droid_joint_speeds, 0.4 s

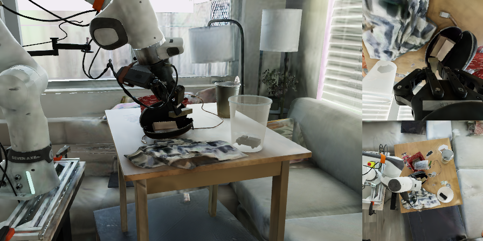R joints 3 -28 -19 -152 16 140 -62, 444 -64 89, 33 26 -91, -61 80 1, 24. Camera 389 -972 327, 8 95 -29, 100 -8 0

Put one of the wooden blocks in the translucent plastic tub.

[0.02, 0.52, 0.03, 0.96, -0.18, -0.62, 0.31, 1.00]
